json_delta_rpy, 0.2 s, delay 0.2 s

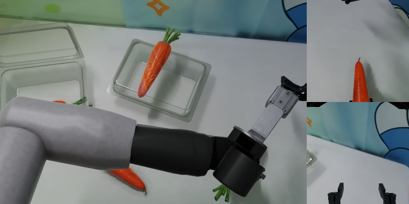R 465 -313 144, 77 24 -59, 27 -96 -4, 70. L 291 -188 68, 20 -26 -94, -61 -79 9, 31. Camera 107 10 836, 39 1 -92, 1 -100 0

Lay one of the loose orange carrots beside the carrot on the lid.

{"left": {"position": {"x": 13.0, "y": 8.2, "z": 18.2}, "rotation": {"roll": 0.0, "pitch": 0.0, "yaw": 0.2}, "grip": 0.33}}
